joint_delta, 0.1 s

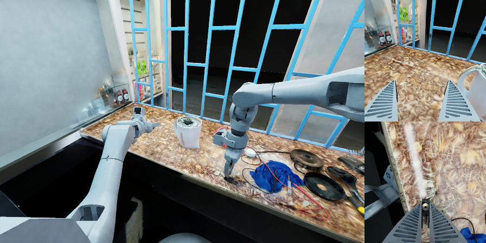R joints 6 -38 -107 -85 82 -73 10, 267 -197 42, -1 0 -100, 77 -64 0, 15. L joints 68 0 -1 -101 -1 53 -1, 528 226 163, 90 -1 -44, 0 -100 2, 119. Base. Camera -224 23 614, 87 0 -50, 1 -100 0

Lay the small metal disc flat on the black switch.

R495505499508498507503498 B500500500
